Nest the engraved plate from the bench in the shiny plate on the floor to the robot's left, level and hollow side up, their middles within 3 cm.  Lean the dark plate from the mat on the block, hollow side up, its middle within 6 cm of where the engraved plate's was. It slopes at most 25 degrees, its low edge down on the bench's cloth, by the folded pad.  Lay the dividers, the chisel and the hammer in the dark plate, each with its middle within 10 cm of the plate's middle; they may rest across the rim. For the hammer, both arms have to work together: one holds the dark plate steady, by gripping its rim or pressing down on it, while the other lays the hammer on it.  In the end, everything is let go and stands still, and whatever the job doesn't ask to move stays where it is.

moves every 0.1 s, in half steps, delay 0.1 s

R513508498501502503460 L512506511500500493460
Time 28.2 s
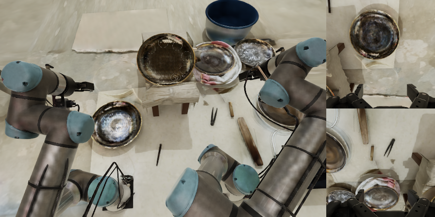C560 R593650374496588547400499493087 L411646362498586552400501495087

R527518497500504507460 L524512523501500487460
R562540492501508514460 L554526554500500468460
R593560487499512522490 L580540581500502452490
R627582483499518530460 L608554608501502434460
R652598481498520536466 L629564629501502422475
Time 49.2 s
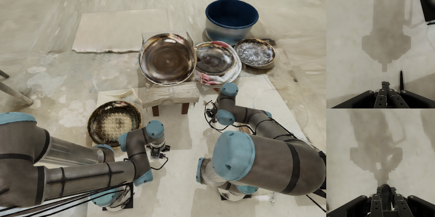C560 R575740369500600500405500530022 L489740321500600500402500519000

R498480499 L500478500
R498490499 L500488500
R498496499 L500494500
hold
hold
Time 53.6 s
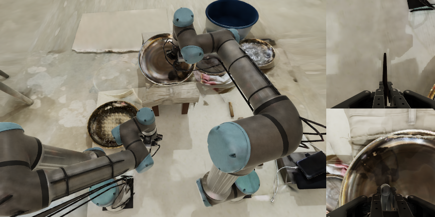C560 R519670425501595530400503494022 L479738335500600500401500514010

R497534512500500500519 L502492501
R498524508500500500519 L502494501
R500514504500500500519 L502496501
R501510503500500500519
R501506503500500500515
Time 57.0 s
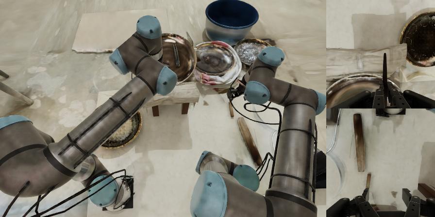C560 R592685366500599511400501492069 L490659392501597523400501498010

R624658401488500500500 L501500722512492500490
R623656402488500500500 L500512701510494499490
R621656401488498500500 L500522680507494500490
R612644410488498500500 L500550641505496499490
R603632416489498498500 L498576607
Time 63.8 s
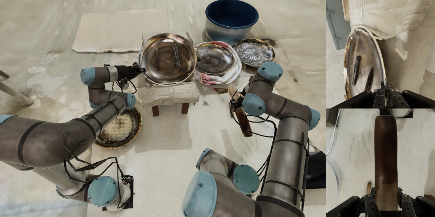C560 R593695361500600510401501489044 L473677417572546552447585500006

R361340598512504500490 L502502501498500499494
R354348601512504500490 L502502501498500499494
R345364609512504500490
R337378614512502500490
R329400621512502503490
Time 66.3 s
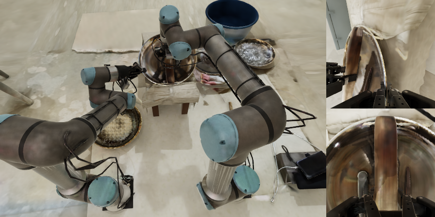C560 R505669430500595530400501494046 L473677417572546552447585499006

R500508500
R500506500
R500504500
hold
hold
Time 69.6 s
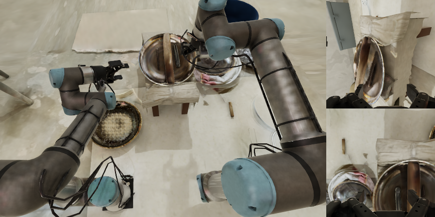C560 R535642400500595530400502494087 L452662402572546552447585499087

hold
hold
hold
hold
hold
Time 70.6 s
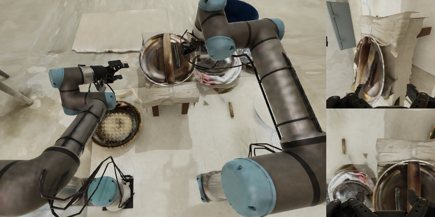C560 R535642400500595530400502494087 L452661402572545552447585500087

done
